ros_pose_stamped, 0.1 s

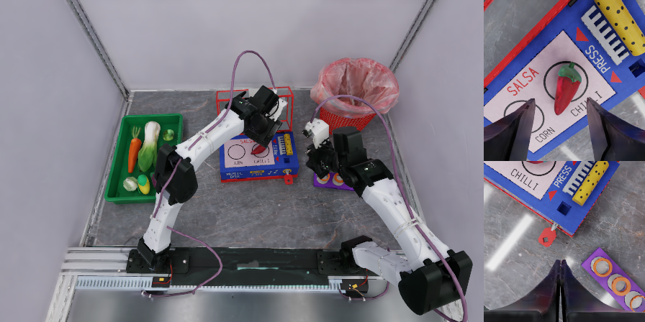R 265 -174 190, 59 48 -64, 63 -78 0, 0. L 382 -27 144, 38 -29 -88, -62 -79 -1, 54. Camera -159 7 949, 49 3 -87, 1 -100 -3
right_pose: {position: {x: 0.2652, y: -0.1737, z: 0.1895}, orientation: {x: -0.855, y: -0.302, z: -0.398, w: 0.141}}
right_gripper: {position: 0.0000}
left_pose: {position: {x: 0.3816, y: -0.0273, z: 0.1437}, orientation: {x: 0.916, y: -0.318, z: 0.233, w: 0.076}}
left_gripper: {position: 0.0538}

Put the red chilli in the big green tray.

right_pose: {position: {x: 0.2651, y: -0.1738, z: 0.1894}, orientation: {x: -0.855, y: -0.302, z: -0.397, w: 0.141}}
left_pose: {position: {x: 0.3786, y: -0.0308, z: 0.1427}, orientation: {x: 0.914, y: -0.324, z: 0.232, w: 0.080}}
left_gripper: {position: 0.0543}
